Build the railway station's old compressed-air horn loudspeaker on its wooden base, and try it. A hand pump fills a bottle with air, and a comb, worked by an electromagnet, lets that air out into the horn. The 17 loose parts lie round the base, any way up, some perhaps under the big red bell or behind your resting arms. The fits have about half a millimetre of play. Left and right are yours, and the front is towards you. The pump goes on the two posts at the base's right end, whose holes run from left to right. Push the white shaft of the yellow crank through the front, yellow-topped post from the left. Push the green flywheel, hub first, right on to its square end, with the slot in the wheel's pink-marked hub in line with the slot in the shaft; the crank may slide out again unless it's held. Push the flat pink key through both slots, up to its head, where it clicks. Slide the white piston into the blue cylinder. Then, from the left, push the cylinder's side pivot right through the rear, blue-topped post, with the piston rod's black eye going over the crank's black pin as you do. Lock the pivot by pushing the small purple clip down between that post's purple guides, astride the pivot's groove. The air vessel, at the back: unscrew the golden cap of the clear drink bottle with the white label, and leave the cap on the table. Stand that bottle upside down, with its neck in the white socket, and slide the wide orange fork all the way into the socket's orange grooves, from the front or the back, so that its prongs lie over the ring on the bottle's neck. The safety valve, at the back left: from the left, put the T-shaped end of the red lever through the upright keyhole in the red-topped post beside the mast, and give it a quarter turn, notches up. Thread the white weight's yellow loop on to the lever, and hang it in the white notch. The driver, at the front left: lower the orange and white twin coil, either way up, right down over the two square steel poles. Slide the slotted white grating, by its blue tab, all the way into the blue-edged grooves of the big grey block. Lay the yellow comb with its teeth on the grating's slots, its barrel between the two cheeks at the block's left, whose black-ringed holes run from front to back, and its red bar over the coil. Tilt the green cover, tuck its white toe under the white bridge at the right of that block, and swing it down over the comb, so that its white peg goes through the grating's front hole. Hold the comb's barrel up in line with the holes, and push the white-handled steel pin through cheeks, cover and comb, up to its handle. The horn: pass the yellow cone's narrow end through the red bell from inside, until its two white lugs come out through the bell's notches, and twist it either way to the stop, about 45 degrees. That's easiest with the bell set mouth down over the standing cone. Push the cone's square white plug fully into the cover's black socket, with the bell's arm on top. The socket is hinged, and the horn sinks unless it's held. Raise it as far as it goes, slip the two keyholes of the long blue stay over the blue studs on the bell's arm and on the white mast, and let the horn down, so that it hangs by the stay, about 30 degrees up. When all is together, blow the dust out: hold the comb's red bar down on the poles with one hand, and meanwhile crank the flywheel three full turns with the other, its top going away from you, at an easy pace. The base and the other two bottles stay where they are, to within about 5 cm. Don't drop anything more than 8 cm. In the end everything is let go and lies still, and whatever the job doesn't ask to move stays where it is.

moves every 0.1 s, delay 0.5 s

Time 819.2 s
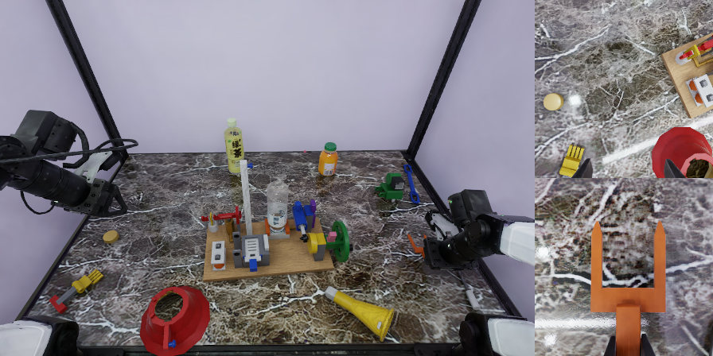C541 R598655351497593536600504499016 L417612353521588543595491470053

R481494561515501496490
R483494561516501497490
R485494558517502497490
R489491553517502497490
R493490548517503497490
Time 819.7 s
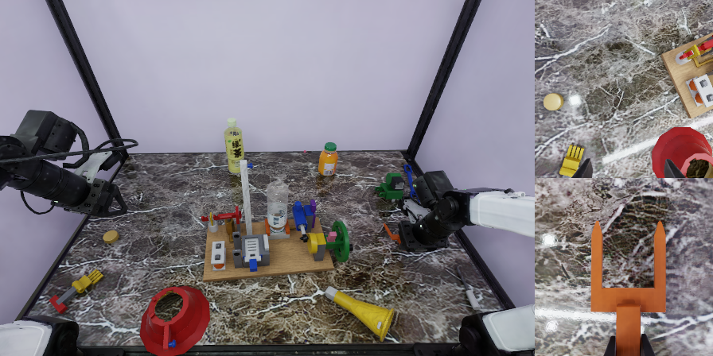C541 R588656359495595530600504504016 L417612353521588543595491470053

R495490544516503497490
R497492539515503497490
R498493534513503497490
R499495530512503497490
R501497525510503497490
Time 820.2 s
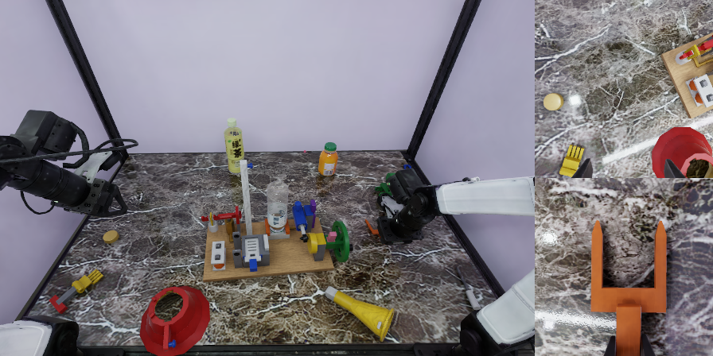C541 R580662368494595530600504508016 L417612353521588543595491470053

R502500521509503497490
R504502518507504497490
R505502515506504497490
R505503512505504496490
R506503512505503496490
